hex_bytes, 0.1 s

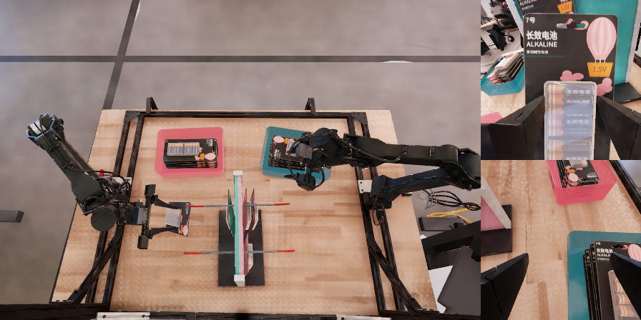R 147 862 387, -71 69 15, 16 -6 99, 79. L -206 832 207, 94 34 1, -8 24 -97, 50. Camera 1026, -1 91 42, 100 1 0

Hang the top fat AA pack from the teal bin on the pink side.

7E783A8077FB7A580D00081B83E7FA7EE8447EBE31
